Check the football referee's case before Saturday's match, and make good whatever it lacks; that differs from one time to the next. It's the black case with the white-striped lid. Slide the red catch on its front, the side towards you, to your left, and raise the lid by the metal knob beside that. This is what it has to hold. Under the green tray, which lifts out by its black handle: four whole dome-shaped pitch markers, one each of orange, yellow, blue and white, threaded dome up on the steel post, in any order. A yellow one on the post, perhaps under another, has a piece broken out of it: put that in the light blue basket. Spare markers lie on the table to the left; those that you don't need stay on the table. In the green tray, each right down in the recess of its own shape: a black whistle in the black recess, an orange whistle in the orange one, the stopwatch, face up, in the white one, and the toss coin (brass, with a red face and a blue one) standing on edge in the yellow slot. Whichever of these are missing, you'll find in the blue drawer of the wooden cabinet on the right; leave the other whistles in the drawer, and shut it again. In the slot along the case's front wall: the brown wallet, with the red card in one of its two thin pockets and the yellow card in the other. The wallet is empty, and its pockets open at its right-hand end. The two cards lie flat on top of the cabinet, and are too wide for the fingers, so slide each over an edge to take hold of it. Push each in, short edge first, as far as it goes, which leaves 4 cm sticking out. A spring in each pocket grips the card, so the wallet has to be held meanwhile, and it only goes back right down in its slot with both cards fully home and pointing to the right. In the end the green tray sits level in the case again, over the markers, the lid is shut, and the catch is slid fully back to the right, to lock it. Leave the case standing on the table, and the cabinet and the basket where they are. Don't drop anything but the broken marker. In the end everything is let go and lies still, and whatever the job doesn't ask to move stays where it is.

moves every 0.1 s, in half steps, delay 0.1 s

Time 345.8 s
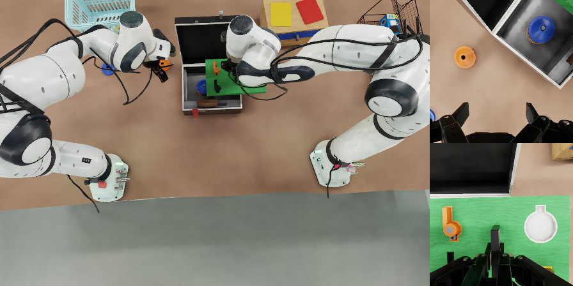C578 R518761383501600506600499504013e610643323 L433757379499600500566501425090e379636287

R395516495493502493490 L414476476
R394516496494502491490 L425478477
R400528495495502492490 L453486481
R404538495495502492490 L475492483
R432552496495502492490 L492498486
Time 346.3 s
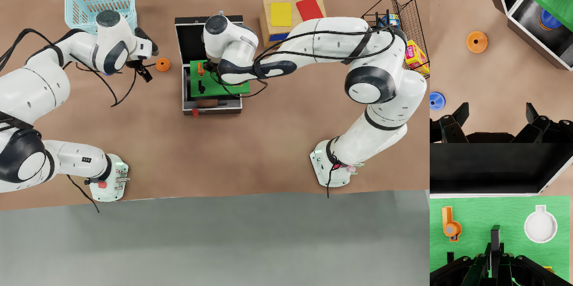C578 R501762383503600504600497504013e601651333 L419753377499600500568501426090e377635277

R458562496495502492490 L499502490
R480556497497502493490 L501502491
R493544496499502495490 L502502492
R494532494 L501502494
R494524491
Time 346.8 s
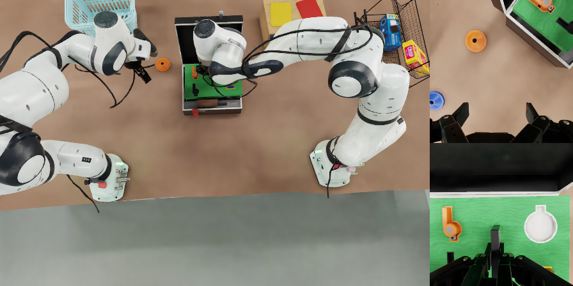C578 R495771384504600502600495504013e594658339 L418753376500600500567500426090e376636275

R492516490
R490512489
R492510490
R491510492
R485510493
R478512494
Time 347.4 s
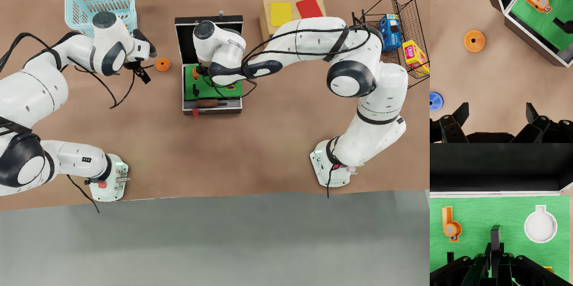C578 R495772384505600502600495503013e594659340 L418753375501600500566499425090e376636275

R474512496
R474512500
R481510505
R486510508
R488508504
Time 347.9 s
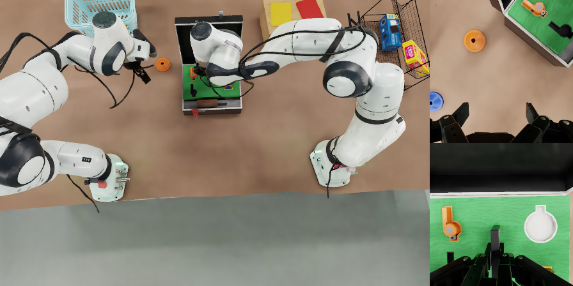C578 R492773384505600503600495503013e592661341 L418753375501600500566499425090e376636275

R488508504
R490512505502500501490
R491516504
R491520504504500505490
R492524502505500508490
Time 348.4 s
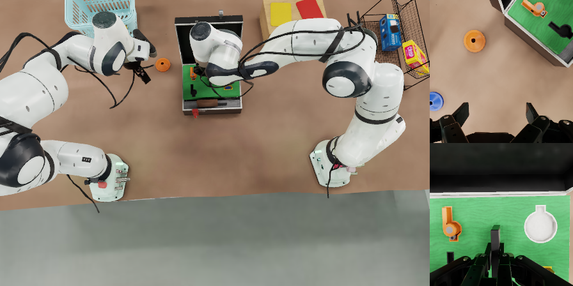C578 R492773384505600503600495503013e592661341 L418753375501600500566499425090e376636275

R493530503506500509490
R493532503507500511490
R493532503509500512490
R493528503509500512490
R496526502507500511490
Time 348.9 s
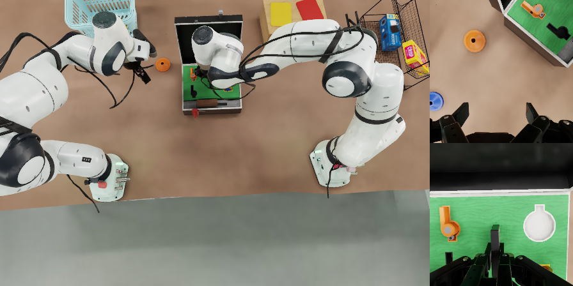C578 R492777384503600504600496503014e592661341 L418753375501600500566499425090e376636275

R497522501507500511490
R497516501506500509490
R498514499505500508490
R502514497503500507490
R502512497504500505490
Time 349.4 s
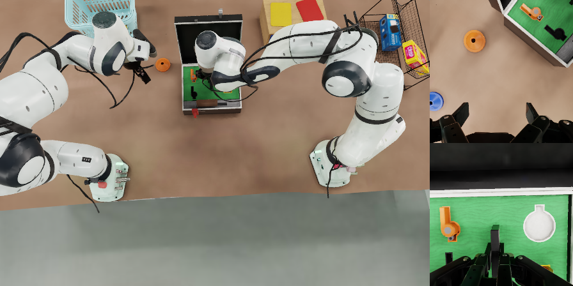C578 R492781384501600506600499502014e592661341 L418753375501600500566499425090e376636275

R502510497504500505490
R502508497
R502508497
R502508497
R502508497
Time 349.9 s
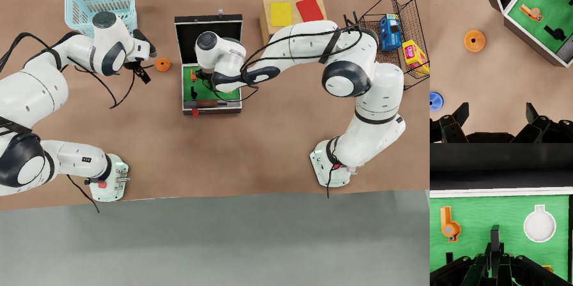C578 R492781384500600506600500502014e592661341 L418753375501600500566499425090e376636275

R502506497
R505504496
R505504496
R505504496
R505504496
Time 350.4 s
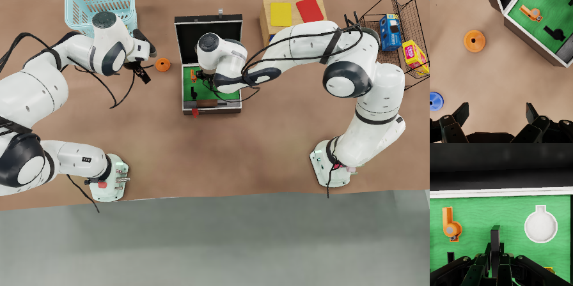C578 R492781384498600508600502502014e592660340 L418753375501600500566499425090e376636275

R505504496
R505504496
R505504496
R505504496498500499528
R505504496498500499528
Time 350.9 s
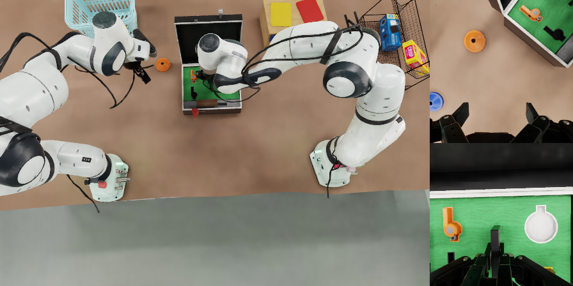C578 R492781384498600508600502502014e592660340 L418753375501600500566499425090e376636275

R505504496498500499527
R505502496498500499518
R501500498498500499509
hold
hold
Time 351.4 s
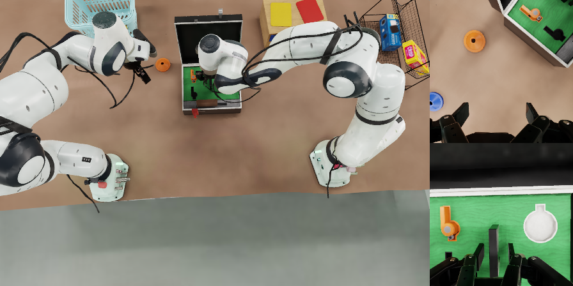C578 R493782383498600508600502503041e593660340 L418753375501600500566499425090e376636275

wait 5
R500476500
R502456501
R516432500
R532416498
R560426494
R584444488
R605466482
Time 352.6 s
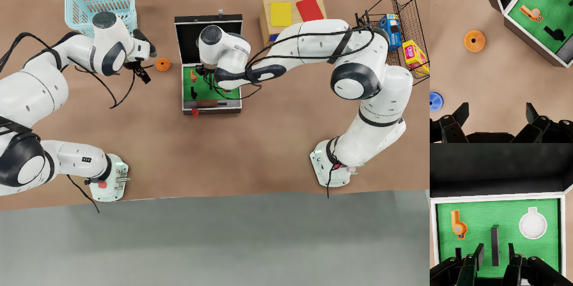C578 R494772385497600508600503501041e597655337 L418753375501600500567499425090e376636275

R616480479
R616484479
R613484480
R610484481
R610484481503496502500
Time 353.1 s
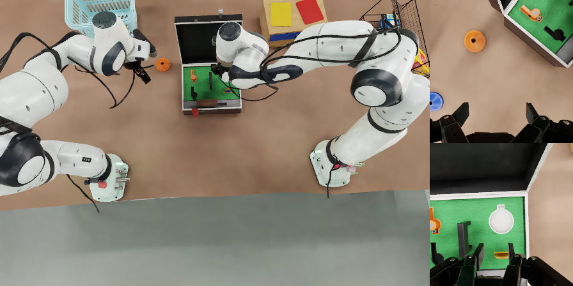C578 R512768383499600506600500501041e606647329 L418753375501600500567499425090e376636275

R608482484503496502500
R607482486503494502500
R606482495505494503500
R606484504505494503500
R606486515508496502500
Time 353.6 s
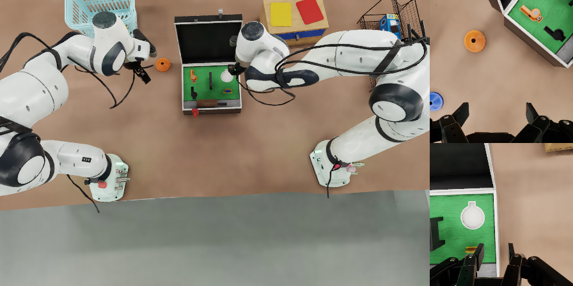C578 R530766382500600505600500501041e614641317 L418753375501600500567499425090e376636275

R604486521508496502500
R598488532510494504500
R595490537510494504500
R587490546510494504500
R584492551508492502500
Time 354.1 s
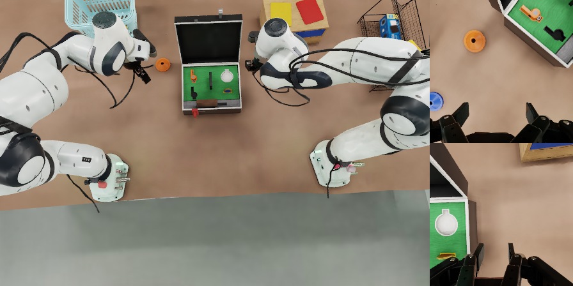C578 R548764387500600509600500502041e620638309 L418753375501600500567499425090e376636275

R577494559510492504500
R572496563510492504500
R571498564510492504500
R570498566508492502500
R569496568509492501500
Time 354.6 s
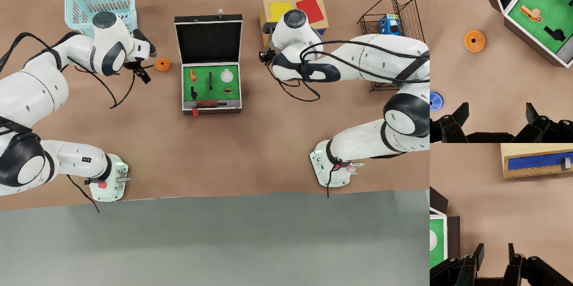C578 R562764398499599512600500504041e623637307 L418753375501600500567499425090e376636275

R568496569511492502500
R567498571511490502500
R568502572512490500500
R568504572510490499500
R567506574510490499500
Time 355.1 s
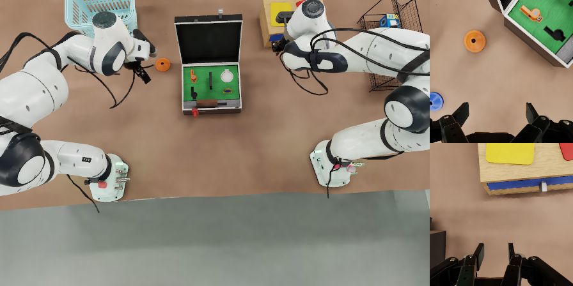C578 R574762410498599516600501505041e624637309 L418753376501600500567499425090e376636275

R566508576510490499500
R567508578510490499500
R565508582508490498500
R564506584508490498500
R562508587508490498500
